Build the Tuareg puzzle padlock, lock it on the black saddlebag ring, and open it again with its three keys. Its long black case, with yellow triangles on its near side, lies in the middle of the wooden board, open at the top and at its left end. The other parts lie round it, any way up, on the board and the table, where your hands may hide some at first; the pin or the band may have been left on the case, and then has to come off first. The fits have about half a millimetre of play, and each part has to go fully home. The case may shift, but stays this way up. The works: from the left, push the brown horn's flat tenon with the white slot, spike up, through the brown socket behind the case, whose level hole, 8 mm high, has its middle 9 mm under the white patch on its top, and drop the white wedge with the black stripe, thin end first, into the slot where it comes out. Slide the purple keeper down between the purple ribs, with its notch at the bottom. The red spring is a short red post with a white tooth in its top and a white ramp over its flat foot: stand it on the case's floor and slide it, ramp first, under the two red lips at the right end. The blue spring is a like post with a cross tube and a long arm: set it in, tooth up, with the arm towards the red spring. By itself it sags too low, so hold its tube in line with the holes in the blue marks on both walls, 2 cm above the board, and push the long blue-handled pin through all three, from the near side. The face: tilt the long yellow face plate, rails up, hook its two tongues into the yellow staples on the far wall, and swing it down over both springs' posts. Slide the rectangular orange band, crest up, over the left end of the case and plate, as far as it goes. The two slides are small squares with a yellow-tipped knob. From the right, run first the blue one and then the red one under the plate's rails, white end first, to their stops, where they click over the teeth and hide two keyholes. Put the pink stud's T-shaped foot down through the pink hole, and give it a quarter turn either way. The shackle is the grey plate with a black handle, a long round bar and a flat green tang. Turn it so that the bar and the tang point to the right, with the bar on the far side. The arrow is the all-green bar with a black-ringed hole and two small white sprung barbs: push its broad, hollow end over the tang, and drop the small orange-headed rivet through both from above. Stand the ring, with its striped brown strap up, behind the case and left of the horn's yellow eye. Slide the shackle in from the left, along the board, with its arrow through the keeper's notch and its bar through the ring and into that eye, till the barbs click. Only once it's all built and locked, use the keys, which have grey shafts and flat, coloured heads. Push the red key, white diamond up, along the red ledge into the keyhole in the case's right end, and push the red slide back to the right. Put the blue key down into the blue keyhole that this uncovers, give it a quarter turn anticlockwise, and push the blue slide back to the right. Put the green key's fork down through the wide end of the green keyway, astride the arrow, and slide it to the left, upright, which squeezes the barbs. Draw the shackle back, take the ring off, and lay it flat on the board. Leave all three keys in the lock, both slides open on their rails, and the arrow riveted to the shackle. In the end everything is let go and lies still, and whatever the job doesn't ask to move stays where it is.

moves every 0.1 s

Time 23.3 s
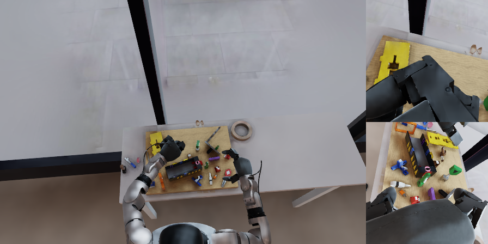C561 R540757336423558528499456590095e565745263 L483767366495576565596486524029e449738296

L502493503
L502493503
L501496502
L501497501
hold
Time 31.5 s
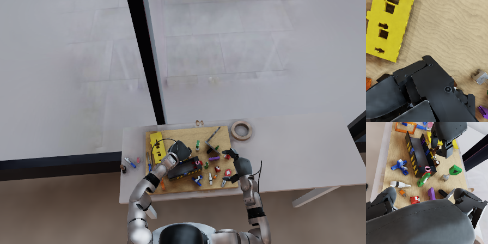C561 R540757336423558528499456590095e565745263 L492775353495600507584500554011e455739297

hold
hold
L501502500
L502501501
L502501501
hold
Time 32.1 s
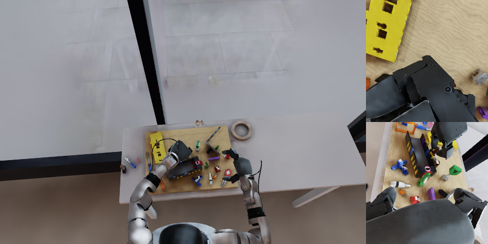C561 R540757336423558528499456590095e565745263 L492776353495600507584500554011e455739297

hold
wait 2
L501500500
L502500500
hold
hold
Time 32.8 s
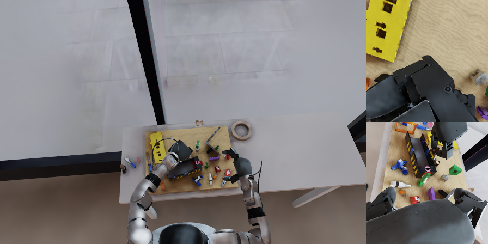C561 R540757336423558528499456590095e565745263 L493776353495600507584500554011e456739297

hold
hold
L504500501
L507500502
L504500502
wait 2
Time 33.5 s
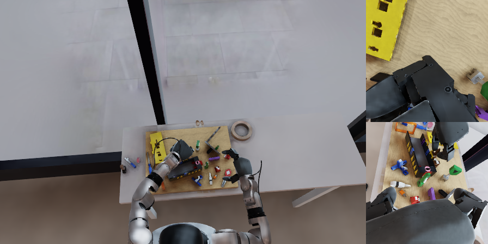C561 R540757336423558528499456590095e565745263 L494776354495600507584500554011e458738298

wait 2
L503501501
L506501502500501501493
L503501503
L500501501
hold
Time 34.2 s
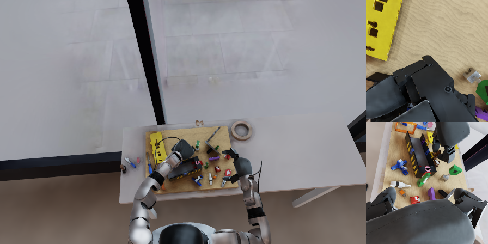C561 R540757336423558528499456590095e565745263 L496776355494600507585501553011e460738298

hold
hold
L503501501
L505501502
L501501503
hold
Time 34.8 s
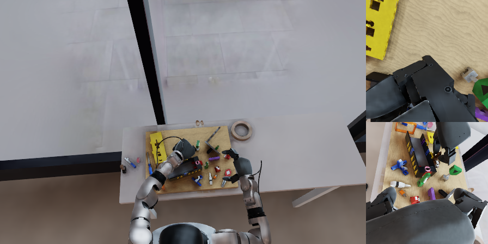C561 R540757336423558528499456590095e565745263 L497776355495600507585501553011e461737299

hold
hold
L502500501
L505499502
L503500502
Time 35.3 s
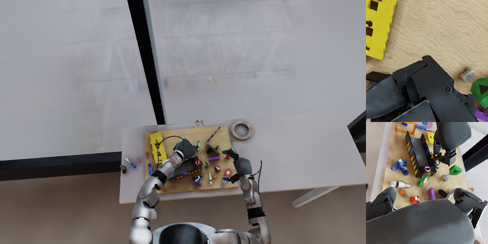C561 R540757336423558528499456590095e565745263 L498776355494600507585501553011e462737299

hold
hold
hold
L502499501
L503498502
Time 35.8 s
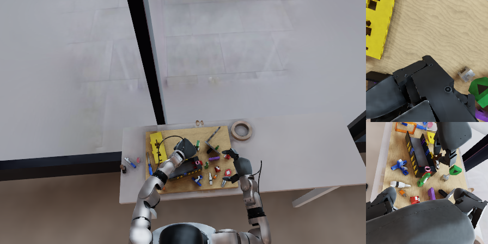C561 R540757336423558528499456590095e565745263 L499776356494600507584502554011e463736299

L502499502
L501499501
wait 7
L501499501
L502499501501500498493
L502499501
L502499501
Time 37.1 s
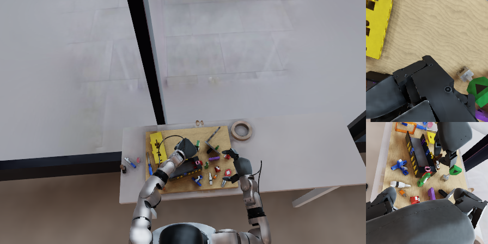C561 R540757336423558528499456590095e565745263 L499776356494600507585501553011e464736299

L501499501
hold
hold
hold
L500500500500499500517
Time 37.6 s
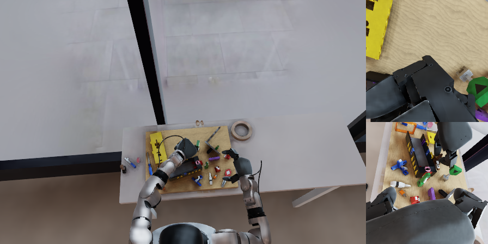C561 R540757336423558528499456590095e565745263 L499776356495600507585501553011e464736299

L500501500500499500517
L500501500500500500513
L498503498499500501508
L497503498498500502506
L498503498498500502505
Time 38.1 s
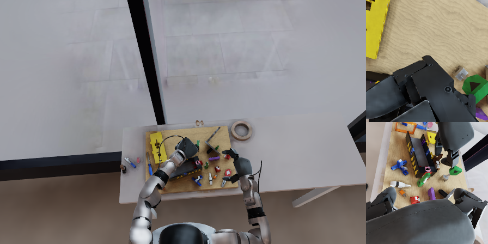C561 R540757336423558528499456590095e565745263 L500775357497599509585498553017e464736299

L496505498498500502505
L497505498498500502505
L497504498
L497504498
L498504498
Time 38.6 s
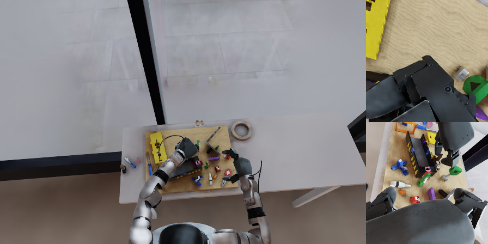C561 R540757336423558528499456590095e565745263 L500775357496600509585498553018e465736299

L498503498
L498503499
L499503499
L499503499
L499502499
L499503498
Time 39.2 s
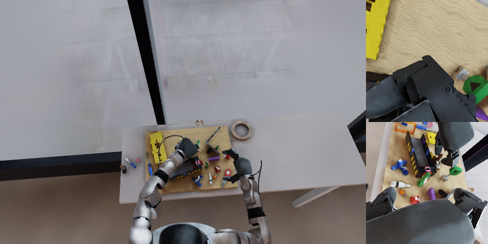C561 R540757336423558528499456590095e565745262 L500775357496599509585498553018e464736299

R498503498505497494460 L499491498
R496506496509495487460 L499478497
R495509494512493482460 L493474494499497493540
R495509494513492481460 L490472492500494485540
R494509494513491481467 L485476490500492480532
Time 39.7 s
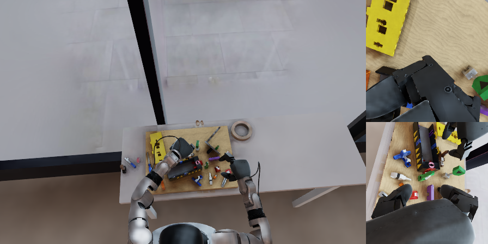C561 R539759334434568532482445581043e565745261 L494770353499600504581498558041e455738297

R495510494513492481479 L484478490501491478520
R495510493513492481490 L481480491501490477513
R495510493513492481500 L480480491501490477510
R494510493513492482500 L479479492501490477508
R494510493513492482500 L478480492502490477506
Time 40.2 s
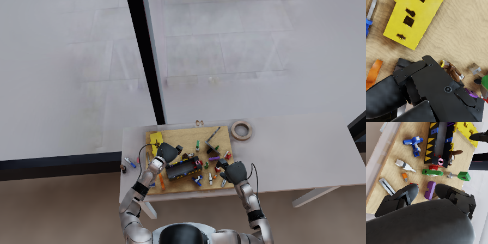C561 R537763331450577540457438566029e566744260 L483768347527596501568480571052e443745288

R494510493513491481500 L477480493502489477505
R494510493513491481500 L476480493502489477505
R494510493513491481500 L475480493502488477505
R494510493513492482500 L474480493502488478505
R494509493513492481500 L474480493502488478505
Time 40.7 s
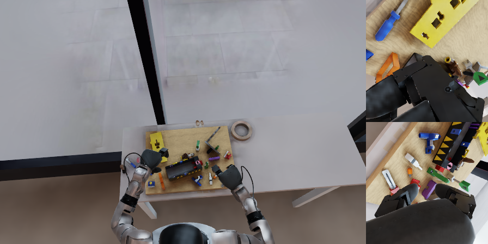C561 R534767329466579551433442546029e567744259 L472765341554584505546465582053e435750277

R494509493513492481500 L473481493502488479505
R494510493513492481500 L472481493502488479505
R495510493513492482500 L471482493502488479505
R495510493513492482500 L470482492502488479505
R494509493513492482500 L470482492502488479500
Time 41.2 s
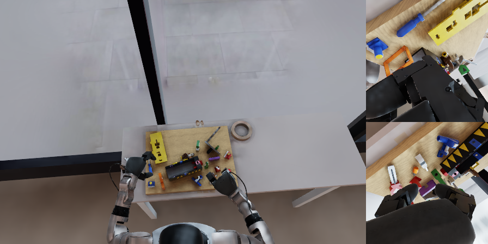C561 R532771326481575563414456526029e566744258 L461762336575565514519458589053e432752267

R494509493513492482500 L469482491502488480500
R493509493513493483500 L470484492502488481500
R495507495509495488500 L479486495502491487500
R495506495507495490500 L482487496502492489500
R496505495506495491500 L483489495502493489500
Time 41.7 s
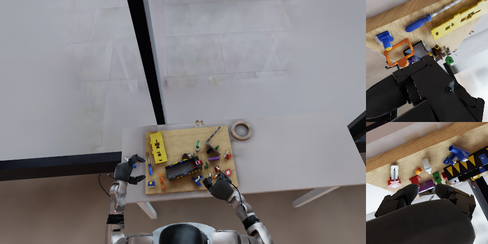C561 R531773325490567573405472513029e566745257 L452758333585547524498458591053e431753260

R496506495507496491500 L482491495501493489500
R497505496506497492500 L485491496501494491500
R496506495507496490500 L489493498501496495500
R496508494508495488500e503495504 L493494499502497497500
R496508494507495489500e505494506 L496495500502498499500
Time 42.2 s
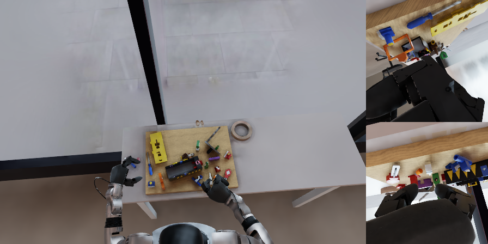C561 R529775323495559581401487504029e566745257 L448757331588539528490459591053e431753257

R495508494508495489500 L496496500
R495509494508495488500 L497496500
R496508495508495488500 L497496500
R497505496505497493500 L497497501
R499504496502499497500 L498498501
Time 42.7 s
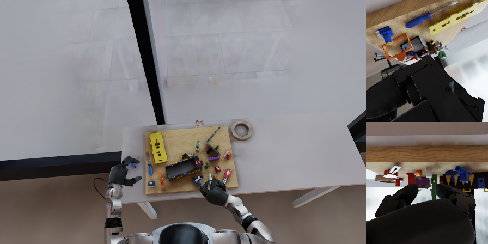C561 R528777322498550586400501497029e567743259 L447756331588538529489458590053e431753257

R499504497
R500503498
R500502499
R500502499
R500502499
